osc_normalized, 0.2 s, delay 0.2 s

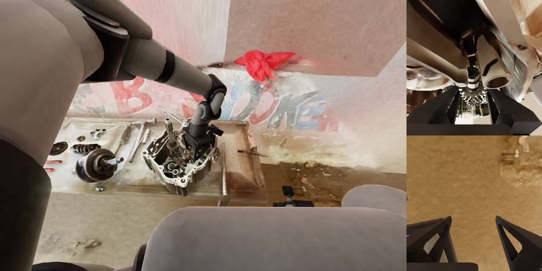R 290 -358 -269, 24 -20 -95, -14 -98 17, 89. L 386 99 85, -25 21 -95, -82 -57 9, 47. Base. Camera 65 60 516, 69 0 -72, 0 -100 0

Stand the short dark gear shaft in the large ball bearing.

[0.000, 0.000, 0.000, 0.000, 0.000, 0.000, -0.98, 0.004, -0.012, 0.020, -0.034, -0.022, -0.004, 0.93, 0.000, 0.000, 0.000]
